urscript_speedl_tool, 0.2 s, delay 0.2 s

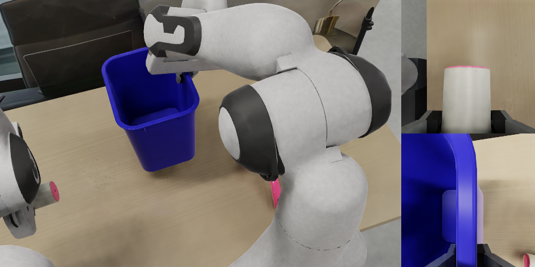R -41 839 747, -21 97 -8, 92 23 31, 6. L -334 789 392, 0 100 0, -32 0 95, 42. Camera 1098, 0 82 57, 100 0 0

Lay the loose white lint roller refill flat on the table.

speedl(in_tool([-0.028, -0.142, 0.033, -0.01, 0.00, -0.02]), a=5) # right
rq_move(255) # right
speedl(in_tool([0.000, 0.000, 0.000, 0.00, 0.00, 0.00]), a=5) # left
rq_move(255) # left
